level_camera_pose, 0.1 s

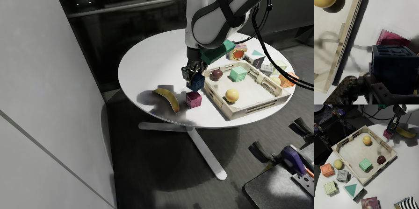R 127 435 545, 2 100 -1, -78 1 -63, 52. Camera 547, -5 72 69, 100 7 0
R532609386502600499422501437052

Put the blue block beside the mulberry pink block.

R535613369500600499406500467012
